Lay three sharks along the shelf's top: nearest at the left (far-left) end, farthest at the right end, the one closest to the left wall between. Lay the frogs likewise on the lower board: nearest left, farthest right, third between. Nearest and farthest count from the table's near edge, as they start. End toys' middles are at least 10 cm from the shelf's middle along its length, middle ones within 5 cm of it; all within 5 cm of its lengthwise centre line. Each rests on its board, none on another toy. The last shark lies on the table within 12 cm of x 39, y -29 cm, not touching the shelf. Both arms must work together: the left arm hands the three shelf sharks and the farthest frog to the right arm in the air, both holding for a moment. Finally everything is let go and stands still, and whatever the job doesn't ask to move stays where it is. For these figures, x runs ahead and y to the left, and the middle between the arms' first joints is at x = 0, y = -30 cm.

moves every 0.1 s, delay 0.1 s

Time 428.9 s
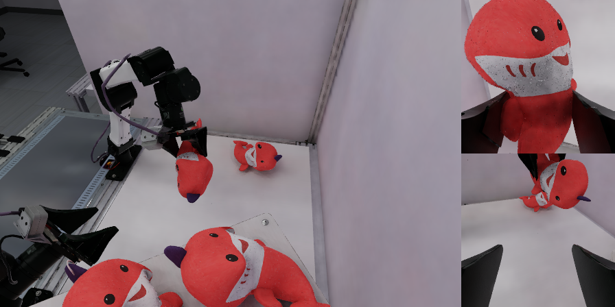C544 R426635337562483577576489436090 L469632380515585449409532525073

R495495502499497494500 L435490470478554495490
R495495502499497494500 L442497471477546495490
R495495502499497494500 L458504476480532497490
R497495501500498495500 L474504477482521497490
R498496500500499497500 L485493478484513497490
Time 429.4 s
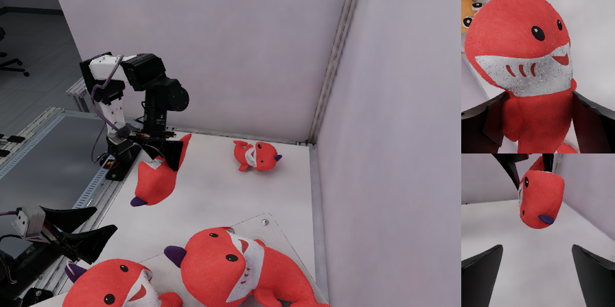C544 R425634338560482578577486438090 L452638376489579440431537562073

R499498500 L488487480485509498490
L487482482486508500490
L484482485488507501490
L483483487489507502490
L483483487489506502490
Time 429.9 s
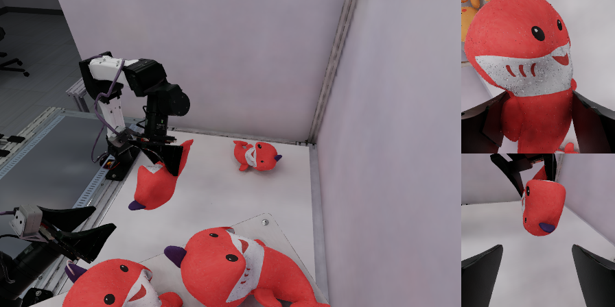C544 R424633338559480579577484438090 L452639374489577438436542564073

L483483487489506503490
L483483488489506503490
L483483488489506503490
L483483488489506503490
L483484488489505503490
L483484488490505503490
L483484488490505503490
L483484488490505503490
L483484488490505503490
L483484488490505503490
L483484488490505503490
L483484488490505503490
L484485490490505503490
L486487492492504503490
